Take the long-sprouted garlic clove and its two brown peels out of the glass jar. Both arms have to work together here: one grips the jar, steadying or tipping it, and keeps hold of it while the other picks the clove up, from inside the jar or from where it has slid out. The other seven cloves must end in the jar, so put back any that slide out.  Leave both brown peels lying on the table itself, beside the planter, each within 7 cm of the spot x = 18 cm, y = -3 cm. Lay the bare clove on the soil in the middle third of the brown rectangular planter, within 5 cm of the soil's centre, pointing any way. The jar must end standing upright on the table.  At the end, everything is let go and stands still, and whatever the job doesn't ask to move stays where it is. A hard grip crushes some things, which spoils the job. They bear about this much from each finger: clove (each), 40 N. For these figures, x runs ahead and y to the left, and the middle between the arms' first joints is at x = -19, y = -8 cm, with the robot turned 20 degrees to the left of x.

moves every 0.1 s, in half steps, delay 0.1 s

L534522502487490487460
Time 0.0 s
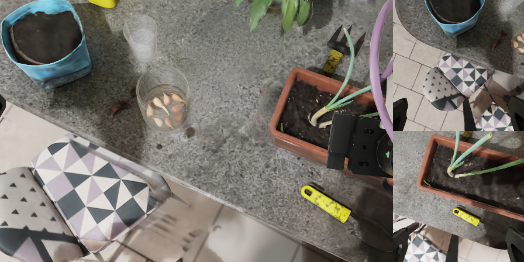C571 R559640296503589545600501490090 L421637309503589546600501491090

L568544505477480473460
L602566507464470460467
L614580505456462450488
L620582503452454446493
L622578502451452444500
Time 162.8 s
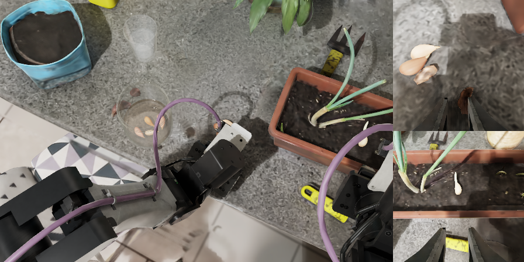C571 R569662290529569567592500461020 L515710311539576553580501440025

L494444504490520510500
L492456500485528517500
L486466495481534521500
L482470491477538525500
L479470487475540525500
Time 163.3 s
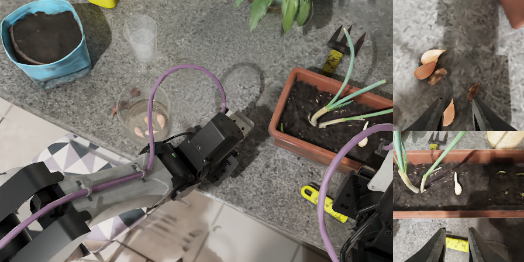C571 R569662290529569567592500461020 L513705313536585539571502429025

L479478483475540525500
L479488481477538523500
L477512477479532523500
L479530477481526521500
L485524481487518513500
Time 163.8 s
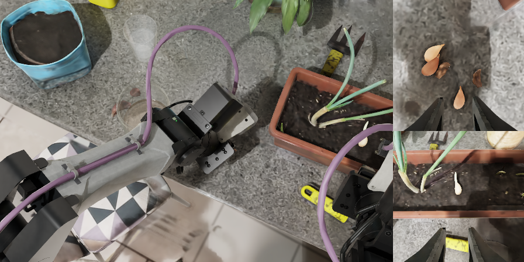C571 R569662290529569567592500461020 L510703313530593521556501417025

L493510488492512506500
L500494496498506500500
L506488502
L506488504
L506488504
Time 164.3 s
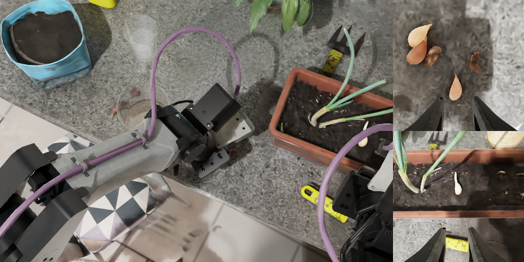C571 R569662290529569567592500461020 L508705311527595516552500415025

L506490504
L504492504
L504492502
L502492502
L502494502
L502494502
L502494502
L502494502
L502494502
L502494502
L502494502
L502494502
L502496502
L502496502
L502496502
L502496500
hold
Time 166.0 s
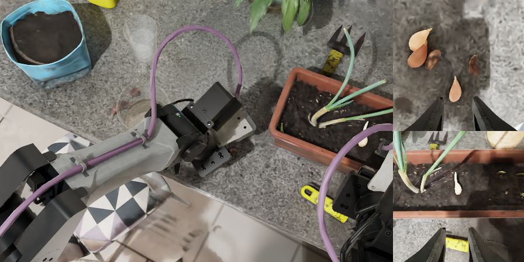C571 R569662290529569567592500461020 L509704311528595516552499414025

hold
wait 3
L496520502498504502500
L492538504498508504500
L490546502496508504500
L490556498496506506500
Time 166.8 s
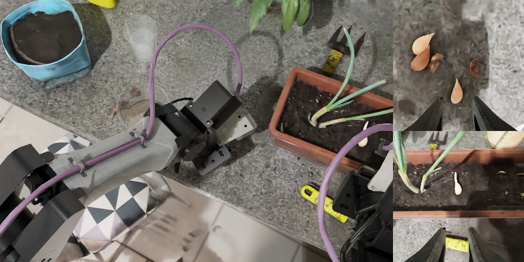C571 R569662290529569567592500461020 L509704313530594518550500414025

L488556493494504506500
L487552489492504508500
L485546487492504508500
L485542487492504508500
L487542487492502508500
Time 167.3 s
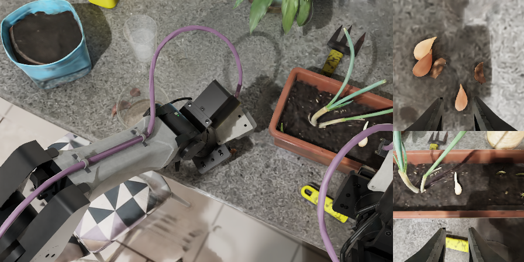C571 R569662290529569567592500461020 L510705313530594518549501413025

L485542487492502508500
L485538487492502506500
L490524490494502504500
L496508496
hold
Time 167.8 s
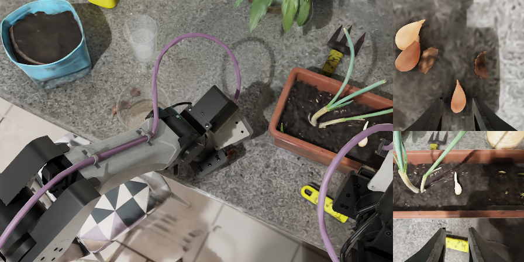C571 R569662290529569567592500461020 L508711312527595514548499412025

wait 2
L502498502
L504496504
L504496504500498500495
L504496504500498500495
L504496504500498500495
L504496504500498500495
L504496504500498500495
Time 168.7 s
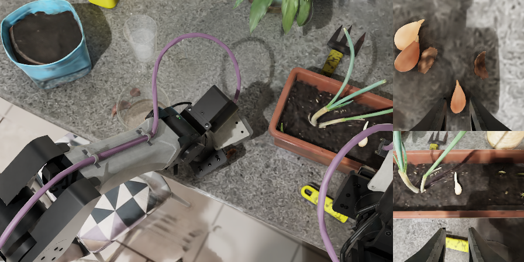C571 R569662290529569567592500461020 L508711312527595514548499412018

L504498504500500500495
L502498500500500500495
L500500500500500502495
hold
hold
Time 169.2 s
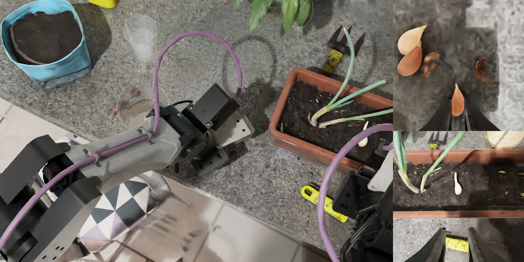C571 R569662290529569567592500461020 L509711312527595514548499412010

hold
hold
hold
L502468498500498500495
L504434496500498500495
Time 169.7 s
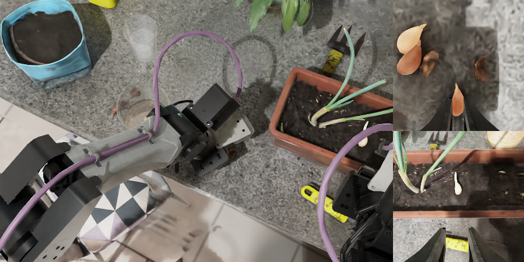C571 R569662290529569567592500461020 L508710312527595514548499412009

L506400492506494504495
L505374486512490507508
L505352478525476519500
L499344472533462531500
L467362483528458537500
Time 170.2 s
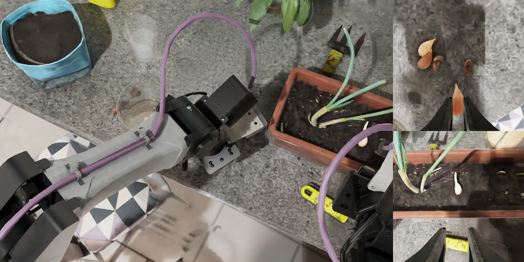C571 R569662290529569567592500461020 L514690310520595523554509416009

L432382495520460541500
L389416521502472536500
L366442538489486533500
L350468551471504523500
L350476553461520516500
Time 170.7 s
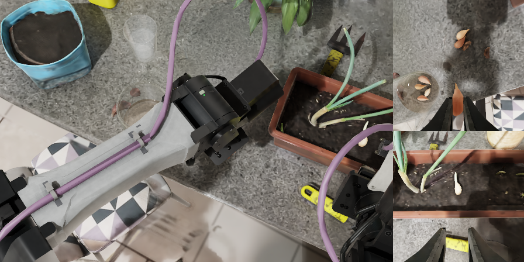C571 R569662290529569567592500461020 L500675315499596527564521426009

L372480544456530506500
L395490533456536502500
L425504513458536502500
L444510499462534502500
L469506483472526501500
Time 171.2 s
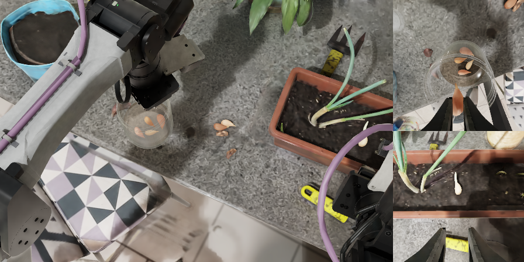C571 R569662290529569567592500461020 L478672329498600507556506417009

L487500479482518499500
L497498476488512499500
L499498482492508498500
L501498486494506498500
L501498488496504498500
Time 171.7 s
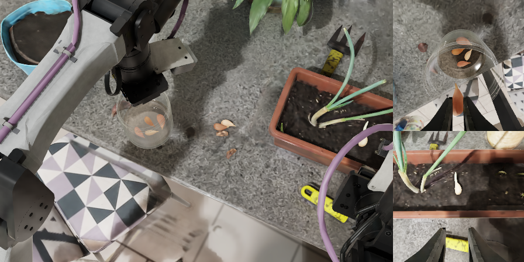C571 R569662290529569567592500461020 L476672328499600501550501413009

L500498490
L500498492
L498498494
L498498496
L498498496
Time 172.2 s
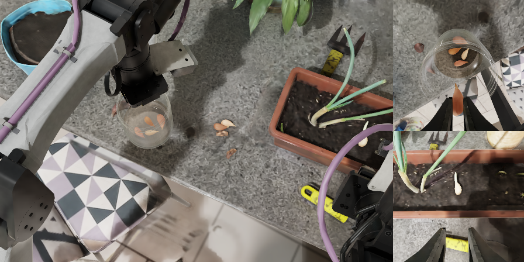C571 R569662290529569567592500461020 L476672327499600499549500413009

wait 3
L500494500
L500494500
L500494500
L498516502
L496536504
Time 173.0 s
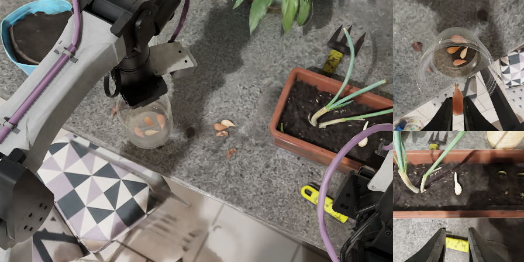C571 R569662290529569567592500461020 L476673326499600498549499413009

L498562508
L505574514
L509578520506502496500
L511576524508502496500
L513562525510500494500
